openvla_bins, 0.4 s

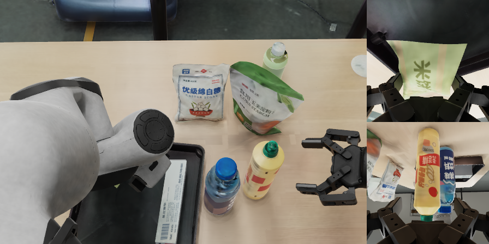R 229 83 776, -86 2 50, -25 85 -46, 85. L -167 76 906, -38 19 91, -59 71 -39, 77. Camera 905, 0 -48 -88

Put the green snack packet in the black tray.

128 128 128 128 128 128 255 132 168 111 129 116 106 232
